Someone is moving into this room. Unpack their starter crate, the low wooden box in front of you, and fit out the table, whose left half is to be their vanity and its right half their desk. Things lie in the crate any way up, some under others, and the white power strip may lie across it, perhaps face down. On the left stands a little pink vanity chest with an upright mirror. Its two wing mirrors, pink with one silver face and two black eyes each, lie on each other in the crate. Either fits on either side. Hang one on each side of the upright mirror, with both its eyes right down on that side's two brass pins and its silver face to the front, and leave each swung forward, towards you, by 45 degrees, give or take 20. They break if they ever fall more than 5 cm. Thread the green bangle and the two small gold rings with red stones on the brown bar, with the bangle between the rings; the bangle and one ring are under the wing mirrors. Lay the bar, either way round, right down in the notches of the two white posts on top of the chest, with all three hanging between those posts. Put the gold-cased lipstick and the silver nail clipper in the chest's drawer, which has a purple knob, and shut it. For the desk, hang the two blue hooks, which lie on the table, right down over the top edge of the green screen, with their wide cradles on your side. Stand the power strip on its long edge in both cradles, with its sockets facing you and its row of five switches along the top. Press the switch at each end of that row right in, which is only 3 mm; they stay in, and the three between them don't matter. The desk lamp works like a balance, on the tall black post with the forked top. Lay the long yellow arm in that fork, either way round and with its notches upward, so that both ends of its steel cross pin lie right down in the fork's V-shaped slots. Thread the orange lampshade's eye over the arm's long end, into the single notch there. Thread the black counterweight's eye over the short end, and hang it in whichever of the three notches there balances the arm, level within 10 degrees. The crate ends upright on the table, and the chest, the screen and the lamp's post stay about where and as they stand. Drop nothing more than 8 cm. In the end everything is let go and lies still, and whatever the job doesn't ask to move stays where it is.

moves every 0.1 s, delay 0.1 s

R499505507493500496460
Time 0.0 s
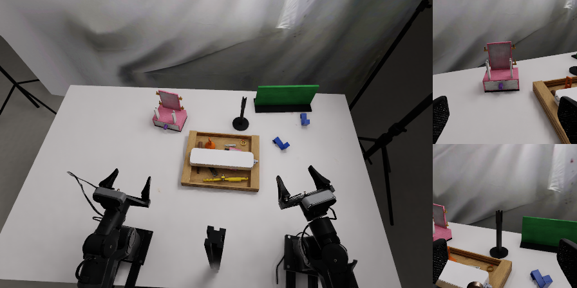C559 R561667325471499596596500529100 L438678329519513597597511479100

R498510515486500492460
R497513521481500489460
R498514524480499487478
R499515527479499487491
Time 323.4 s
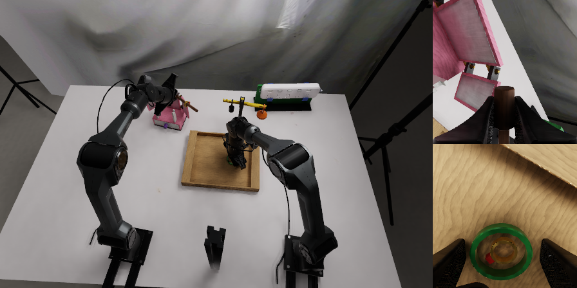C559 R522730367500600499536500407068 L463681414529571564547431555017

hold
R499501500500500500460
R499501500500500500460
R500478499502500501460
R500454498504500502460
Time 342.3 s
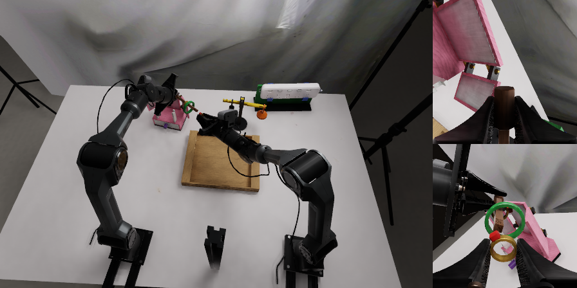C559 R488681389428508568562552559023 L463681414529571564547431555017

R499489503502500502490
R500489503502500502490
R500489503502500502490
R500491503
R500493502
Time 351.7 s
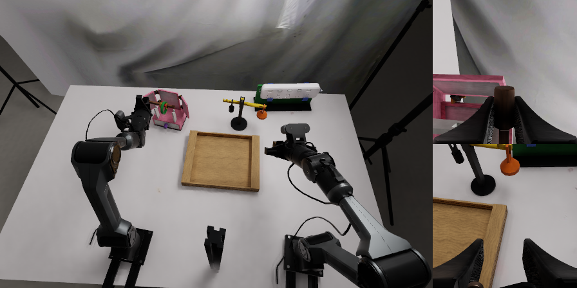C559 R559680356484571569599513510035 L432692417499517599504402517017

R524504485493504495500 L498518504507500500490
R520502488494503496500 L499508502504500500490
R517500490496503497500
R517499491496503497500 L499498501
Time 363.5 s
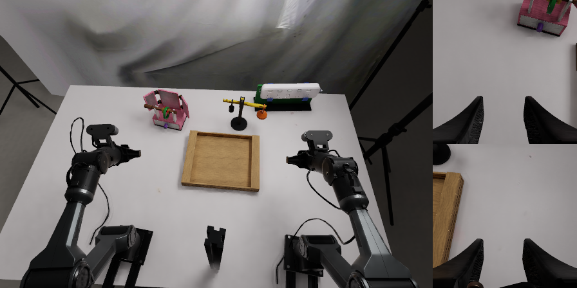C559 R577680346499581558600502500035 L425677350497578562600500505036

hold
hold
hold
hold
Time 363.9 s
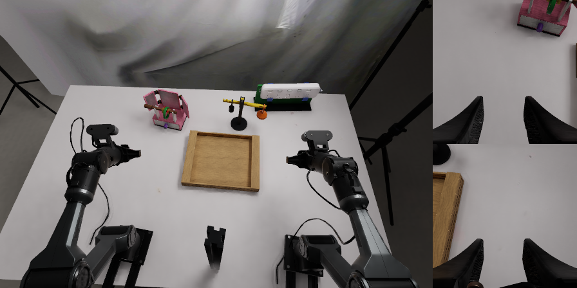C559 R577680346499581558600502500035 L425677350498578562600500505036

hold
hold
hold
hold
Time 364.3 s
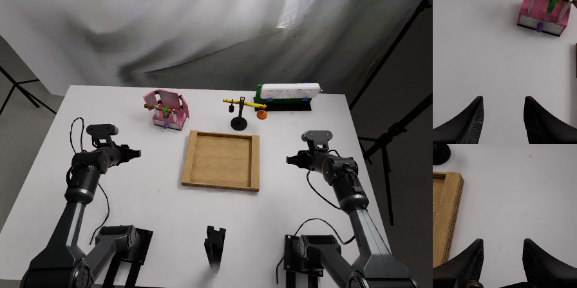C559 R577680346499581558600502500035 L425677350498578562600500505036

done
